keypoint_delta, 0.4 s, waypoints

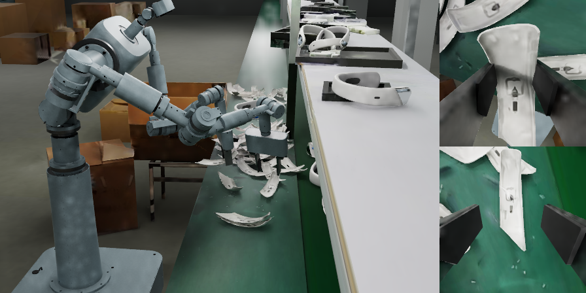R 190 762 1831, 13 94 31, 91 1 -41, 72. L 32 772 1964, 12 97 20, 23 17 -96, 42. Camera 865, 0 34 94, 100 0 0

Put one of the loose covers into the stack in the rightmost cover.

R504517514496501501506500502 L498500500501498516502501493
